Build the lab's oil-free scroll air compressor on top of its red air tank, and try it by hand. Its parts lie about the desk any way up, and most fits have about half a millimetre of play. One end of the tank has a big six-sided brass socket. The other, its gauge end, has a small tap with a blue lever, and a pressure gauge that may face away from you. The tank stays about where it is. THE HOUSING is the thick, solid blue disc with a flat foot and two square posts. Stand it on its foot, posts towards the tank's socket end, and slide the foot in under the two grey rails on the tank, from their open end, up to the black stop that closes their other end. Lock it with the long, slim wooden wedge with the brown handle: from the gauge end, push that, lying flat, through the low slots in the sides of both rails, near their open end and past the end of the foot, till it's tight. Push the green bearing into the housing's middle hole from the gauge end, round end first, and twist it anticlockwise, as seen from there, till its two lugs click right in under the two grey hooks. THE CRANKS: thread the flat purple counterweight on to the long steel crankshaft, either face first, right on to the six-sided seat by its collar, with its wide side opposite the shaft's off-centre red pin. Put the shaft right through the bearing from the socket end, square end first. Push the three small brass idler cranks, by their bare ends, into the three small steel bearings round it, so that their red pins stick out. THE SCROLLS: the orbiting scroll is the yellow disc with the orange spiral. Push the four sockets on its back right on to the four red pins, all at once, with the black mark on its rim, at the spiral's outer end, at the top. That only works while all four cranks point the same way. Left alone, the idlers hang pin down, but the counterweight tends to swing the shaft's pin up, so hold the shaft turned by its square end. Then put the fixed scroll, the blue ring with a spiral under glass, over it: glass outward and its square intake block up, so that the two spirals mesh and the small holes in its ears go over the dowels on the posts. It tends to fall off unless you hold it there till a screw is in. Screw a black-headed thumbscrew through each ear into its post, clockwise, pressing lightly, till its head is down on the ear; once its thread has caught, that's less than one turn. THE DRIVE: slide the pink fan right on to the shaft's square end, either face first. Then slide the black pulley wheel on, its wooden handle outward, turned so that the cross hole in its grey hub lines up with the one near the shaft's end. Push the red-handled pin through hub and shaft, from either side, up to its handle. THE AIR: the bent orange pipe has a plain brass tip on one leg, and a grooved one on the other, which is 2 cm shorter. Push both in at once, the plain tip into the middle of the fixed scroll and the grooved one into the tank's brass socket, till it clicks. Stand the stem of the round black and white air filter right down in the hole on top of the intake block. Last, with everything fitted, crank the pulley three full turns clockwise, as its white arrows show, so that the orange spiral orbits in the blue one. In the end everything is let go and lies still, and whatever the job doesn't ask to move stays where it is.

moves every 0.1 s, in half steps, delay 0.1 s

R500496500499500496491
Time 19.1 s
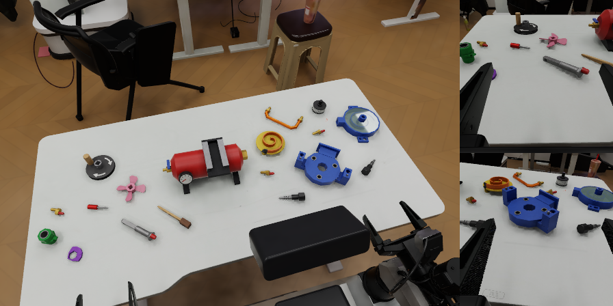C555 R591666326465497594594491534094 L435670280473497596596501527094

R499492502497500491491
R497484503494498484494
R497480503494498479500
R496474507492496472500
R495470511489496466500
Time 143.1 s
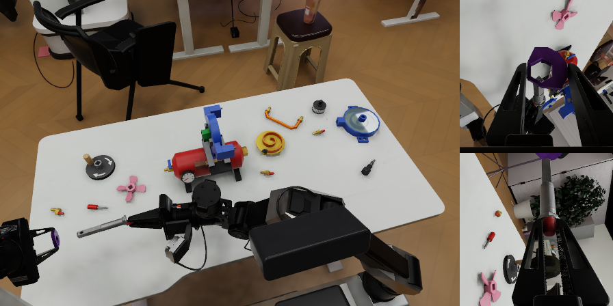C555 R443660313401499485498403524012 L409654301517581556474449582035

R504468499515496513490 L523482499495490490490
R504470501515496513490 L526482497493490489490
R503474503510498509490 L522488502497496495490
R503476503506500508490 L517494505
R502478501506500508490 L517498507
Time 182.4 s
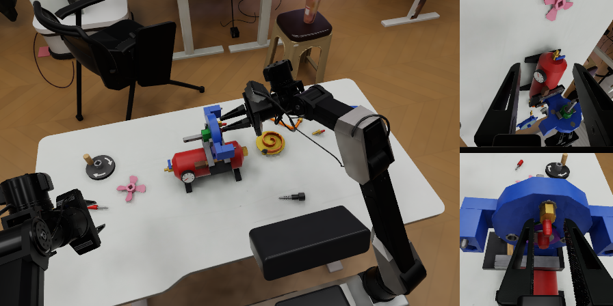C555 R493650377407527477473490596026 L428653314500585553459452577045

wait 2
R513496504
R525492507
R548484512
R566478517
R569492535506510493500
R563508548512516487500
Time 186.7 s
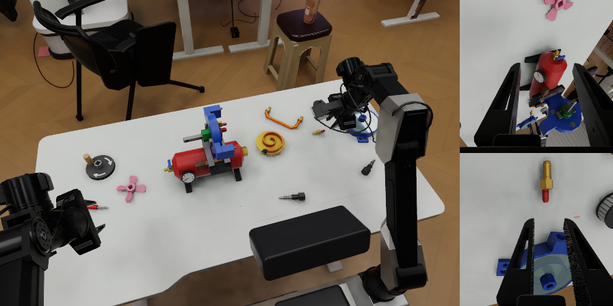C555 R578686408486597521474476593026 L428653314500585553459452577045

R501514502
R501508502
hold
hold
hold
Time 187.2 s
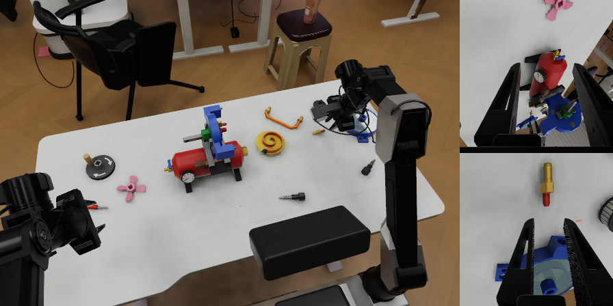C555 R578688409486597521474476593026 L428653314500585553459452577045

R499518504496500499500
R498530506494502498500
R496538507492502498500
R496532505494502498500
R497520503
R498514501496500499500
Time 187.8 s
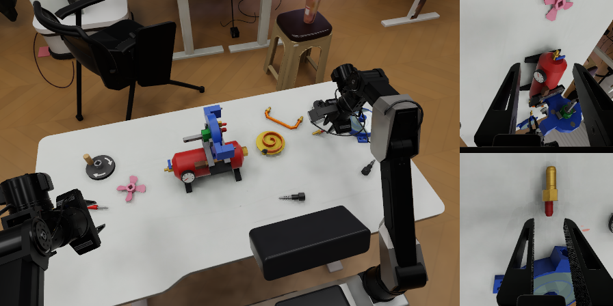C555 R578694410487598518475479594026 L428653314500585553459452577045

R498514501
R497518503496500501500
R497518503
R497516503496500499500
R496510501
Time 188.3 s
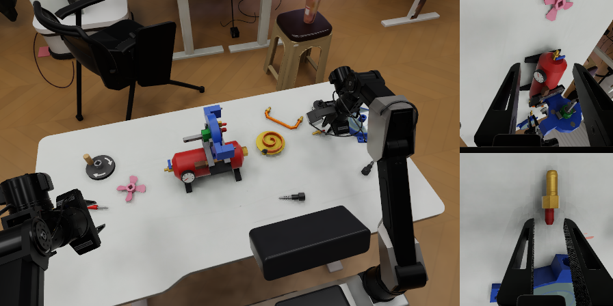C555 R578697411488598516475482595026 L428653314500585553459452577045

R496506499
R497502497
hold
hold
hold
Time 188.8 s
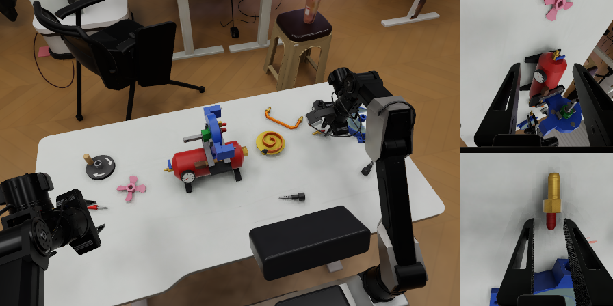C555 R578699411488598515475483595026 L428653314500585553459452577045

hold
hold
hold
R500500500500500500475
R500500500500500500475
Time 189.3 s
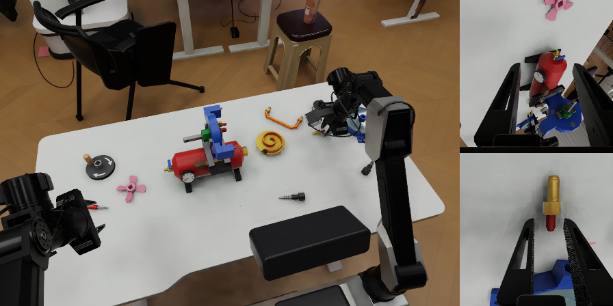C555 R578699411488598514474483595014 L428653314500585553459452577045

R500500500500500500487
R500500500500500500494
R500500500500500500494
R500500500500500500494
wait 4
R500494500 L493504504499500504482
R500486500 L487506509496500507482
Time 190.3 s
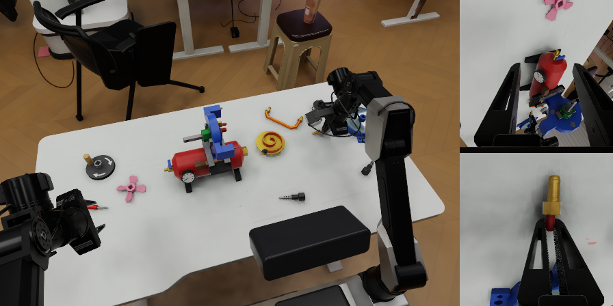C555 R578699411488598514474483595007 L428653314500585553459452577038

R500478500 L476510516495502511489
R499474502 L471512521492506514500
R495470509506500502494 L462518524490508518500
R489466517512500503494 L454522528487508521500
R463462518515498506494 L454522528486506519500
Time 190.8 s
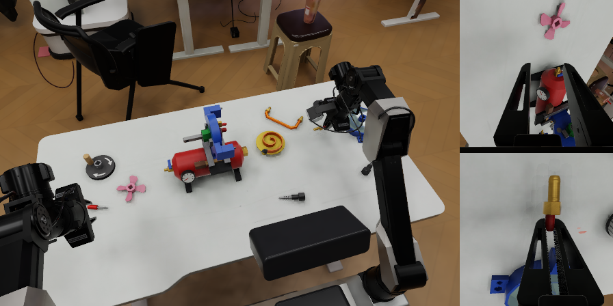C555 R577692412487598518475479595007 L420657318490588546470453583028

R440462518516496509494 L458520527489506517500
R431468515516494509494 L462518522489506516500
R429472506514492510494 L463518520489506516500
R429472500511492512494 L460520522489508516500
R430472498511494512494 L463520520487508515500
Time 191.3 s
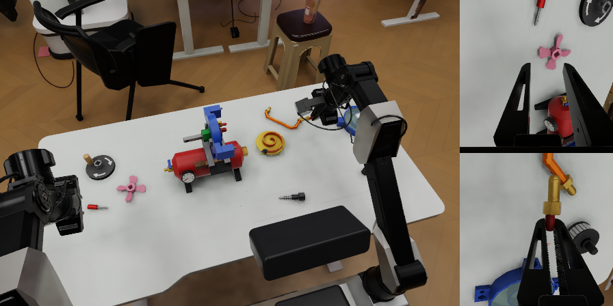C555 R564685415481594527474468591007 L412662323481590539481458589028

R426470495511494512494 L461520520487506515500
R426468490511492512494 L463522520487506515500
R428468489511492514494 L464522516487506515500
R427470485511494514494 L464524516487508515500
R428472481511494514494 L463522518487508515500
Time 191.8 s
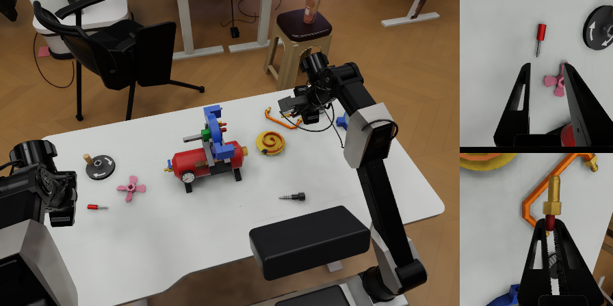C555 R547680413471590533473459587007 L403667327471591530492467594028

R430474475509492513494 L464522516488508513500
R434476468507492512494 L464524516486508512500
R432476469506492514494 L462526514486508512500
R434478468506492514494 L464526514486508512500
R435476466506492514494 L465526513486508512500
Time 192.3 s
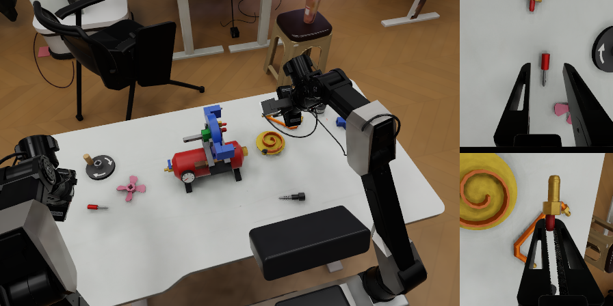C555 R530674407459583537474451583007 L395673331462590521503478598028

R436474462506492514494 L464526514486508512500
R437476460506492514494 L465528513484506512500
R437476458504492514494 L466530511485506510500
R438476455504490516494 L466530511487508509500
R442478458504490514494 L468528509487506509500
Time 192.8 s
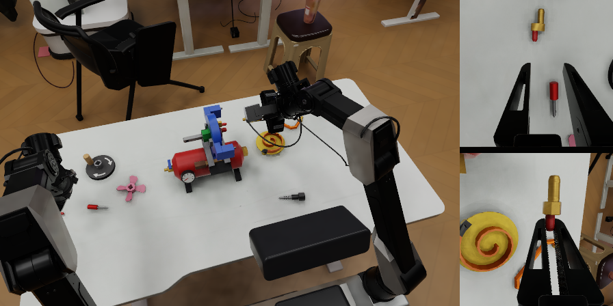C555 R514669398446576538476444579007 L386681334454588512512493599028

R467486471503494509494 L479516506492504506500
R471488477502496507494 L484516506494504505500
R473488479502498507494 L480516504494502505500
R470488481502498507494 L480516503494502505500
R473488479502496507494 L483518501495502503500
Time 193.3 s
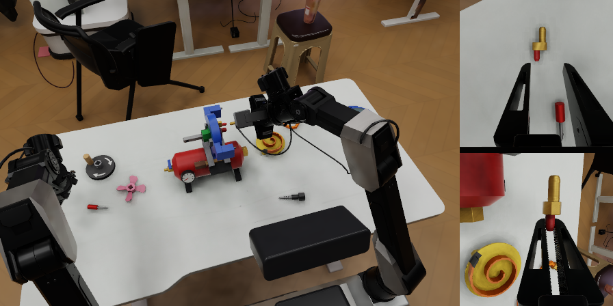C555 R505666391440571537477441578007 L381685335451587508515500599028

R483492487 L487512502497502503500
R485494494 L489510501
R485494495 L491512502
R483496495 L492512500
R485500495 L492512500
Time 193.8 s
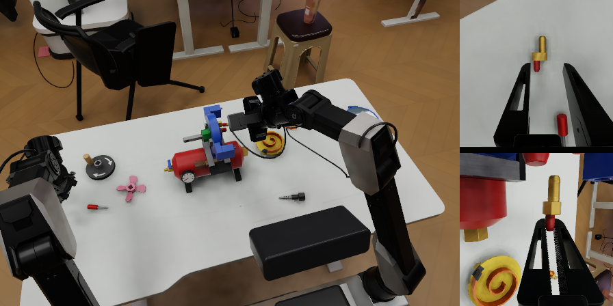C555 R502665389438570537478440577007 L379687336449586508516501599028

R485502495 L492512500
R487500496 L492510500
R492498498 L494506498
L496502499
hold
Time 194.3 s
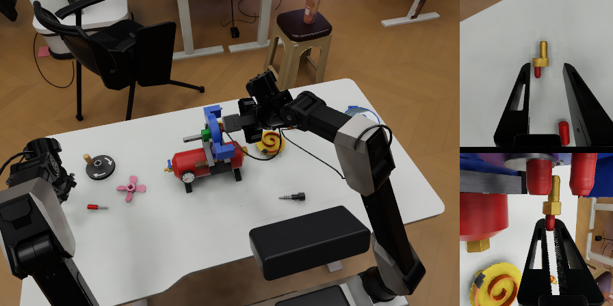C555 R499665388438570537478440577007 L378689336449586507516501599028

hold
hold
R496500501502494501494
R490502499504490501494
R492502500502492501494
R496500501
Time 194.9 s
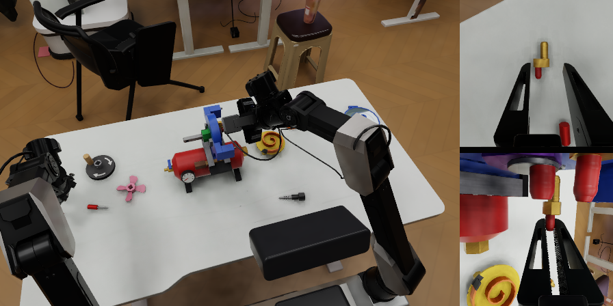C555 R498665388437569535475439575007 L378689335449586507516501599028

hold
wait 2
R498500499
R497500497501498502494
R494500498
R495502496
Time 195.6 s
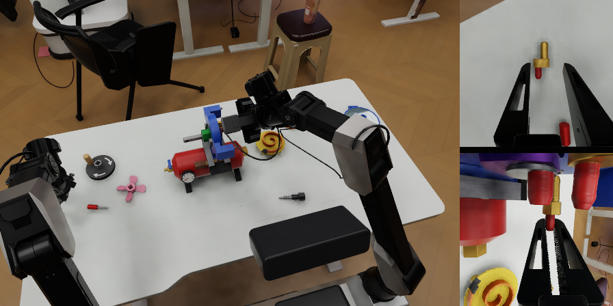C555 R497665388436569535475439575007 L378689335449586507516501599028

R488496497
R485496495
R483498493
R483500493
R483498493
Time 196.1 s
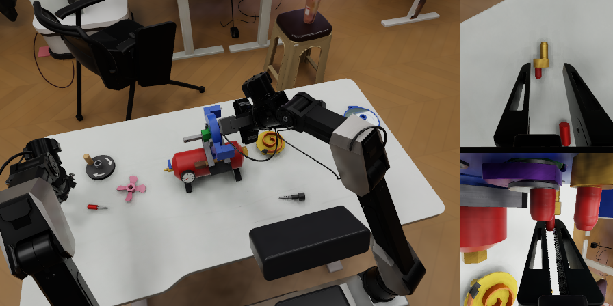C555 R495665387436568535474438574007 L378689335449586507516501599028

R481498494
R485498495
R489498495
R493498496
R493498496
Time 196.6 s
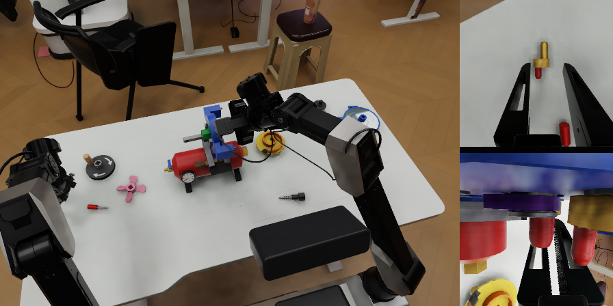C555 R492665387436568535474438574007 L378689335449586507516501599028

R490496497
R490498497
R490498497
R493498496
R493498496
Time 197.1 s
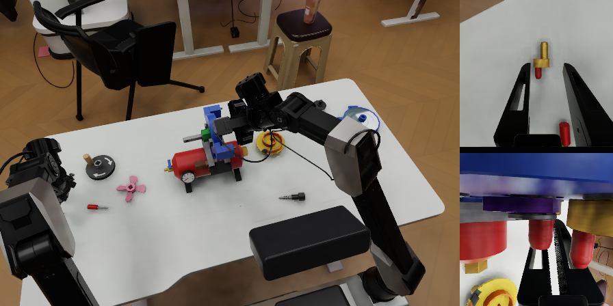C555 R492665387437569535474439575007 L378689335449586507516501599028

R490496497
R490496497
R493498496
R500500500500500500494
R500500500
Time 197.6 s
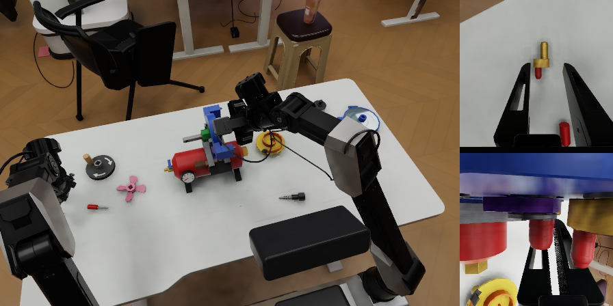C555 R492665387437569535474439575007 L378689335449586507516501599028

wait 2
R500500500500500500520
R500500500500500500520
R500500500500500500516
R504502501
R506502502
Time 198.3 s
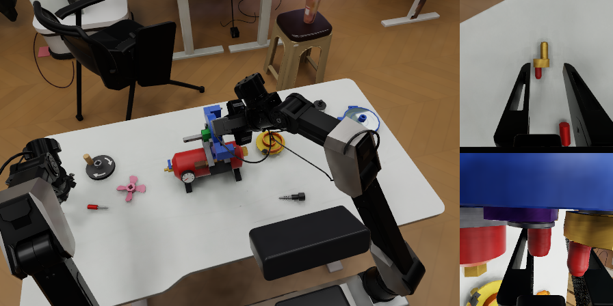C555 R491665386436568535474438574026 L378689335449586507516501599028

R506502502
R504502501
hold
hold
hold
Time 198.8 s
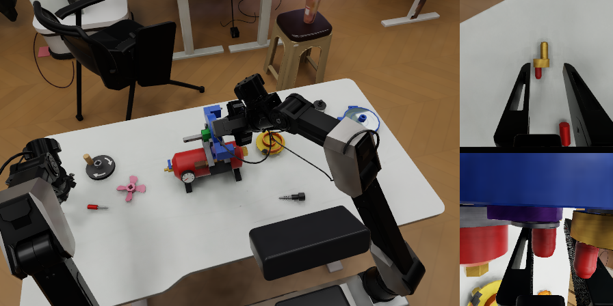C555 R492665386436569535474438574026 L378689335449586507516501599028

hold
L491516502
L485530502
L482536499499500498500
L486532498
L490518499
L494514500
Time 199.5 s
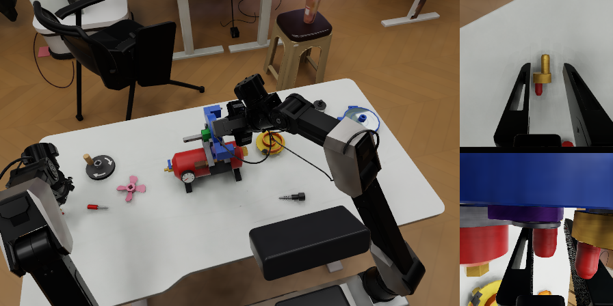C555 R492666386437569535474439574026 L374695336449586507516501599028

L494514500499502498500
L494516500
L492516500
L491514502
L493510502
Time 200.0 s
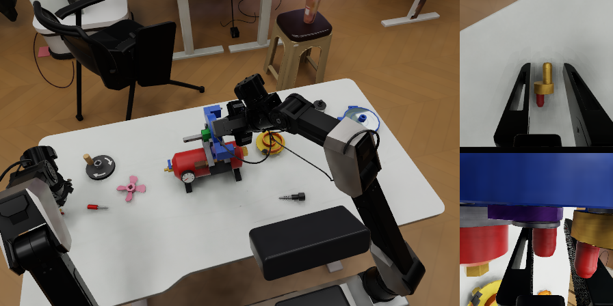C555 R492665386436569535474438574026 L372698336450586507517501599028

L498506499
hold
hold
hold
L502500501500500500472
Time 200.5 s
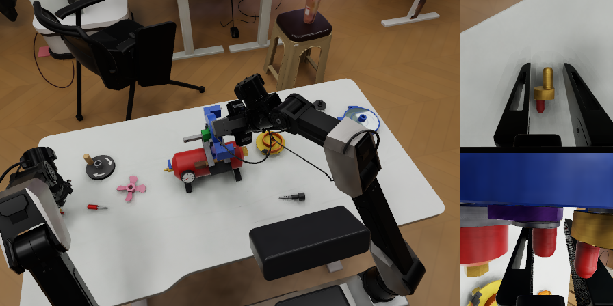C555 R492665386436569535474438574026 L372699336450587507517502599028

L500500500500500500472
L500500500500500500486
L500500500500500500493
L500500500500500500493
L502500501500500500493
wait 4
R507492496 L500486500
R515484492 L500474500
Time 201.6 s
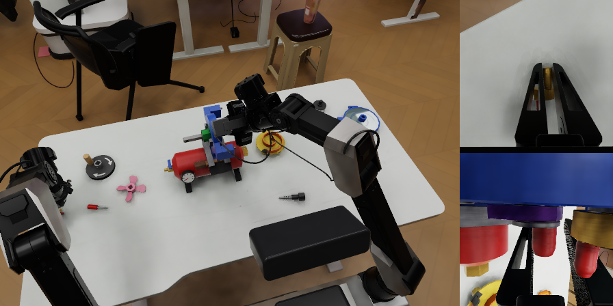C555 R492665386437569535474439574026 L372699336451587507517502599008

R530466484 L503454511503500503493
R540456478 L507436525508500507493
R531460486503494505500 L520438546516500511493
R520468497508490509500 L530448559521502515493
R512478508509490511500 L536456563521504515493
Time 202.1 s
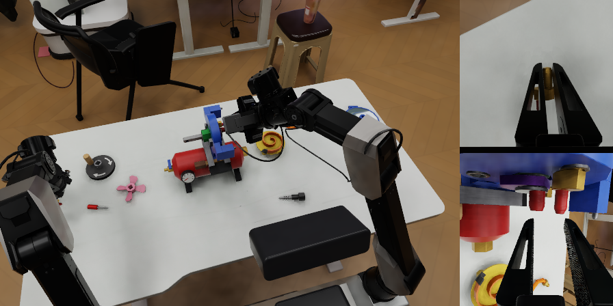C555 R498657383433566534474436573026 L374689341447584511516497599008

R505484510509488511500 L538458563521502515493
R500484513511486512500 L541458560521502513493
R498484514513486512500 L544458561521504513493
R498486512513488512500 L547458558524502511493
R497486512515488513500 L550458557524502509493
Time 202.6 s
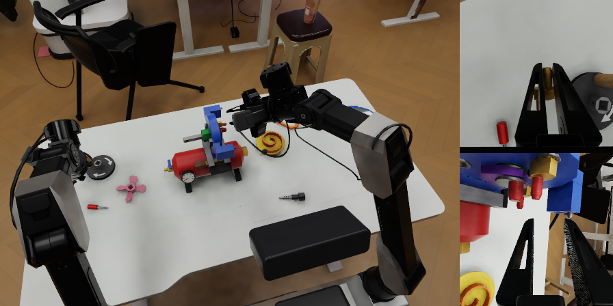C555 R498652385423555531474427563026 L383681355439575525519483597008

R497486512515488513500 L551458555524504509493
R497486510515488513500 L552458551524502509493
R500486508516488511500 L554458549525502507493
R498484508516488511500 L557458546524504505493
R498484506517488511500 L560458545524504505493
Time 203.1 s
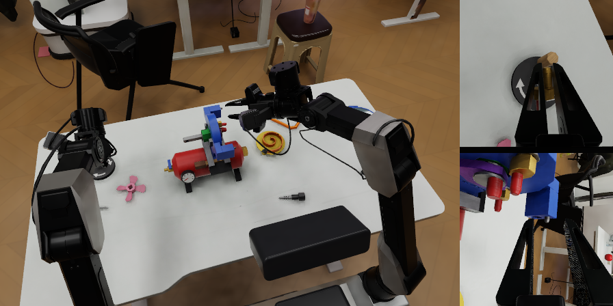C555 R496647388413541528477416549026 L396672368434564540522465591008

R501484504517490511500 L561454541526502504493
R501486504516490511500 L563456540526502504493
R501484502518490510500 L564456536526504504493
R504484501520490510500 L565456534525504501493
R502486499518490510500 L566456530525504501493
